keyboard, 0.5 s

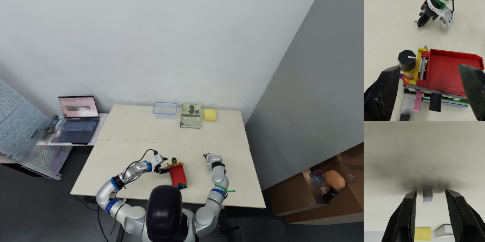R 173 1009 464, 2 86 51, -100 0 5, 27. L -96 831 337, 80 50 33, 38 0 -92, 59. Camera 1021, -2 79 62, 100 2 0

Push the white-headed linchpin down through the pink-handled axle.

R> x27
